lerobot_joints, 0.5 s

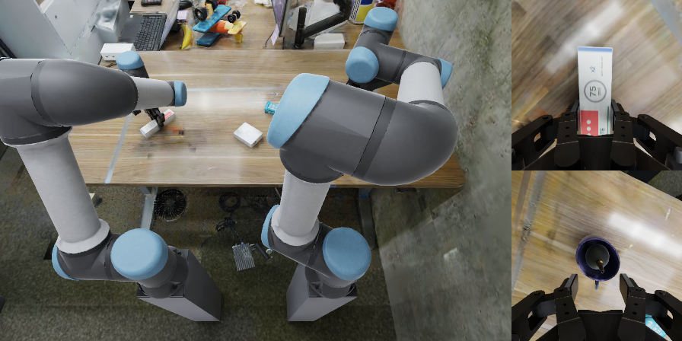R joints -206 -87 109 -112 -90 131, 495 -344 196, 0 0 -100, -39 92 0, 50. L joints -182 -64 108 -134 -90 -140, 571 364 26, 0 0 -100, 67 74 0, 33. Camera -198 -48 918, 52 2 -86, 0 -100 -2
{"right_j1.pos": -206.5, "right_j2.pos": -86.9, "right_j3.pos": 108.9, "right_j4.pos": -111.8, "right_j5.pos": -90.1, "right_j6.pos": 131.0, "right_grip.pos": 59, "left_j1.pos": -182.0, "left_j2.pos": -64.1, "left_j3.pos": 108.2, "left_j4.pos": -134.0, "left_j5.pos": -90.1, "left_j6.pos": -139.5, "left_grip.pos": 39}

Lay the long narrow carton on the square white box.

{"right_j1.pos": -206.5, "right_j2.pos": -86.9, "right_j3.pos": 108.9, "right_j4.pos": -111.8, "right_j5.pos": -90.1, "right_j6.pos": 131.0, "right_grip.pos": 59, "left_j1.pos": -182.8, "left_j2.pos": -67.0, "left_j3.pos": 107.6, "left_j4.pos": -130.6, "left_j5.pos": -90.0, "left_j6.pos": -138.9, "left_grip.pos": 26}
